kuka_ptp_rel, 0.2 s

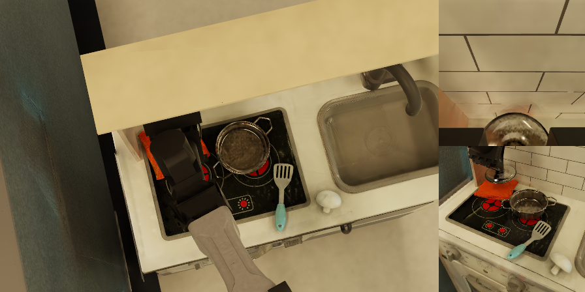R joints 15 107 66 2 11 9, 473 96 74, 79 0 -62, 0 -100 0, 13. Camera 191 89 1438, 18 -4 -98, -24 -97 0

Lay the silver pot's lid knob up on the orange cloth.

PTP_REL {A1 -0.14, A2 -0.28, A3 -0.41, A4 0.51, A5 -0.12, A6 0.04}
GRIP(0.0)
